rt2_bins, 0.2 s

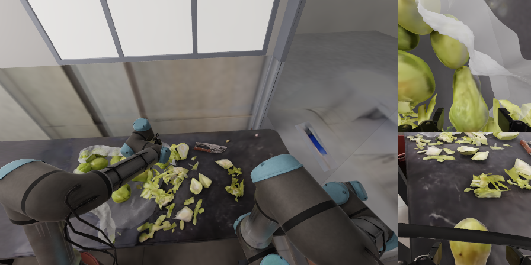R 283 -484 107, 23 60 -77, 93 -36 0, 87. L 626 172 105, 13 -5 -99, 91 -39 13, 75. Camera -44 -50 974, 70 -5 -71, -8 -100 -1

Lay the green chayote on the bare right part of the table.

0 128 128 128 128 128 128 0 129 126 125 133 138 127 35
